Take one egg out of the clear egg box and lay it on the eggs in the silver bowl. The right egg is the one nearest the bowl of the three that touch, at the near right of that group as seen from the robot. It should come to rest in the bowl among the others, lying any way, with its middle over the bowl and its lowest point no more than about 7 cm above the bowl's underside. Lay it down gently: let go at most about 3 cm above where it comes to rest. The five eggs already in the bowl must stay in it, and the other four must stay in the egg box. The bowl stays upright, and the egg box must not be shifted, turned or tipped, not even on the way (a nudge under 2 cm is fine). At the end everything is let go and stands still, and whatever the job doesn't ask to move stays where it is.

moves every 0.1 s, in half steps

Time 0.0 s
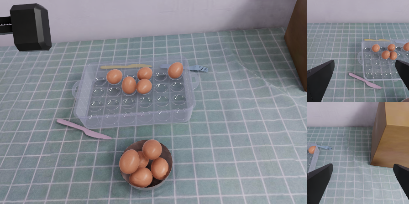C547 R578551341500564577600500500086 L435557344498564577600502501085

R495502507
R483508523499494498500
R464512544497484500500
R445520565496478498500
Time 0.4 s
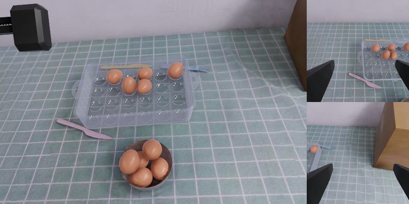C547 R573553347495565576600500506086 L435557344498564577600502501085

R424530583496472498500
R403544593495468497500
R384556596493464498500
R366570595493460498500
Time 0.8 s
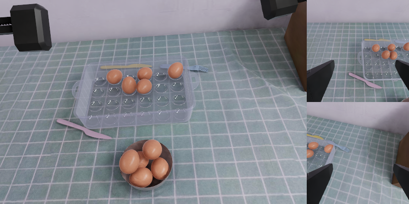C547 R553563365480568570596499529086 L435557344498564577600502501085

R353586586495458497500
R343600575495458497500
R340608559495458497500
R339616542495460497500
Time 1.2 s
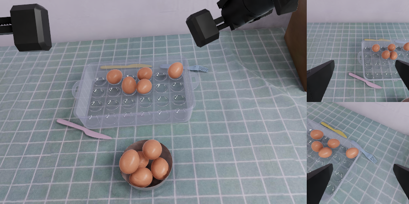C547 R522584379462572558583499555086 L435557344498564577600502501085

R346618526495462497500
R359614510496466498500
R377604497496470498500
R400588490499474498500
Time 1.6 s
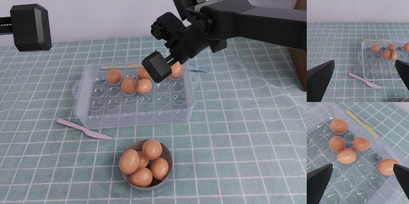C547 R495607380452575546569500573086 L435557344498564577600502501085

R427566488499480498500
R458540494500490500500
R483512499
hold
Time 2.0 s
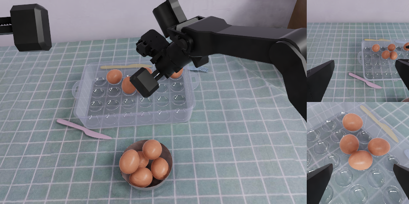C547 R487614378449575542563500577086 L435557344498564577600502501085

hold
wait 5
R497510503500500500495
R491518505500500500495
R490522506500500500492
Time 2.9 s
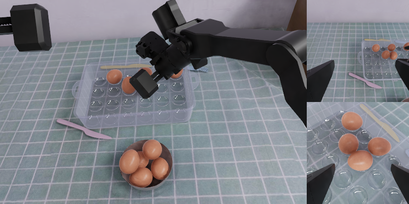C547 R487617379449575542564500577078 L435557344498564577600502501085

R488524508500500500492
R488522508500500500492
R490522506500502500495
R491520508500502500495
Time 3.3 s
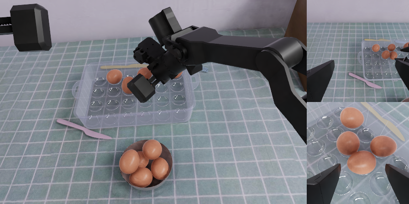C547 R485621380449575543564500577064 L435557344498564577600502501085

R489520509
R489522509
R487524509
R491518508
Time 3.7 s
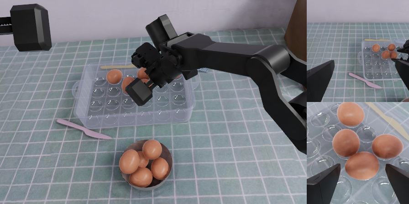C547 R483626382449575543564500577064 L435557344498564577600502501085

R492516506
R494514505
R494510502
R497508503
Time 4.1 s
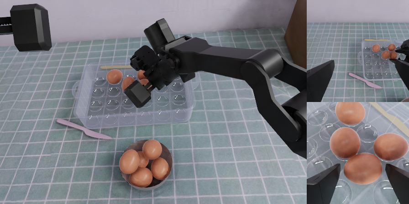C547 R482628383449575543564500577064 L435557344498564577600502501085

R497502503
R498502501498500501495
R497500500498500501495
R498500501500500500492
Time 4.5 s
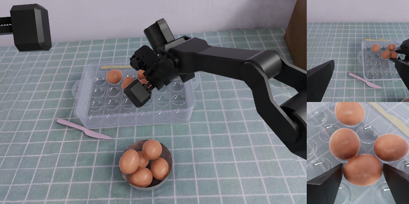C547 R482628383449575542564500576057 L435557344498564577600502501085

R499500498500500500492
R500500500500500500492
R499502498500500500492
R500498500500500500495
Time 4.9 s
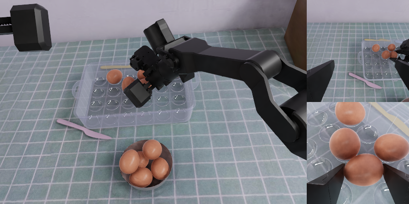C547 R481629383449575542564500577050 L435557344498564577600502501085

R500502500500500500492
R501498502500500500495
R500500500500500500495
R505490496500500500506
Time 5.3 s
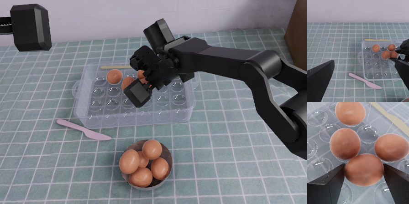C547 R482628383449575542564500577050 L435557344498564577600502501085

R508480494
R505478493
R508480494
R508478491
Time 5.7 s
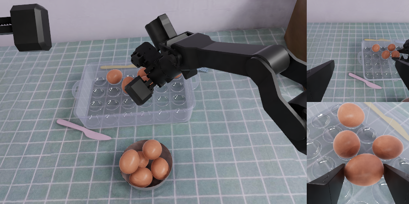C547 R483624381449575543565500576050 L435557344498564577600502501085

R505480493
R505480493
R506476492
R505480493
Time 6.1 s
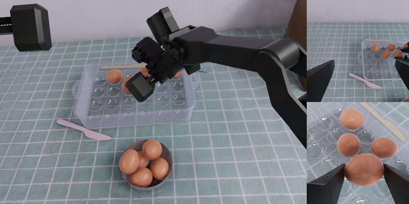C547 R484620380449575543565500576050 L435557344498564577600502501085

R504480492
R505476490
R506478495
R505480493
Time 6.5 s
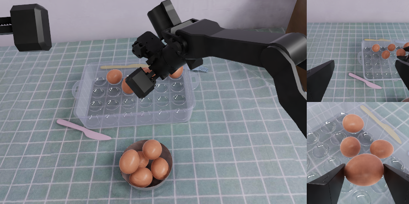C547 R485616379449575543565500576050 L435557344498564577600502501085

R506476492
R505480493
R500490497
hold
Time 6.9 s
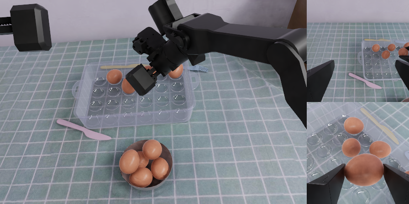C547 R486613378449575543565500576050 L435557344498564577600502501085

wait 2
R494498484496502498500
R481492440489506496500
R466486382478512493500
R464478334471518488500
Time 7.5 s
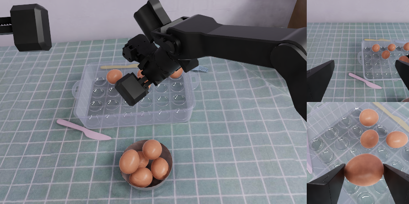C547 R481610362455581537569505572050 L435557344498564577600502501085

R479476302470520483500
R506478293473522481500
R530480304480524480500
R545484331488522479500
